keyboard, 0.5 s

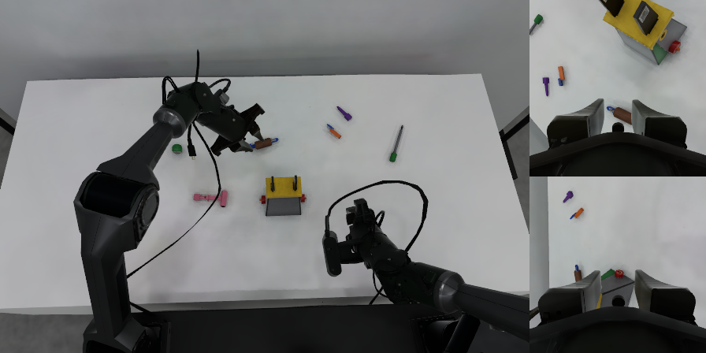R 173 785 220, -10 77 63, 21 64 -74, 35. L -41 789 411, 48 88 5, -73 43 -52, 29. Camera 954, -2 93 38, 100 2 0

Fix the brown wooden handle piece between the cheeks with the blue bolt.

L> a15 f20 w16 k8 q18 l3 x1
